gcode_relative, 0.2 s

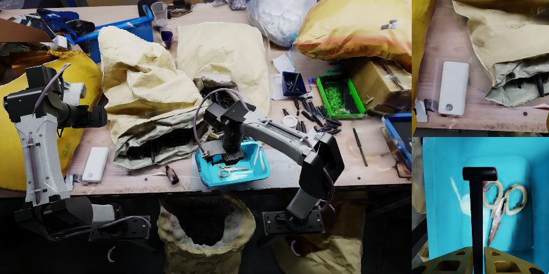R 192 -84 145, -10 6 -99, 98 19 -9, 6. L 271 362 304, 44 1 -90, 3 -100 0, 94. Camera -163 -10 926, 50 0 -87, -3 -100 -2

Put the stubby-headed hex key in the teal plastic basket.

T1 G91 G1 X-0.6 Y-1.4 Z-10.1 A-0.2 B0.2 C0.0 S0.0
